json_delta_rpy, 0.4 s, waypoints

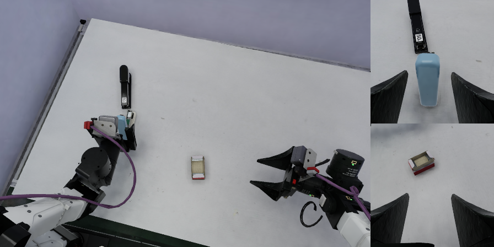R 295 -163 113, 18 96 -19, 96 -21 -16, 65. L 358 255 78, 98 9 -20, 9 -100 1, 64. Camera 151 14 763, 34 7 -94, 21 -98 0

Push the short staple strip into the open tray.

{"right": {"position": {"x": -0.2, "y": 0.1, "z": 0.0}, "rotation": {"roll": 0.0, "pitch": 0.1, "yaw": 0.1}, "grip": 0.70}, "left": {"position": {"x": -6.4, "y": 2.2, "z": -7.9}, "rotation": {"roll": 0.4, "pitch": 1.2, "yaw": 0.1}, "grip": 0.68}}
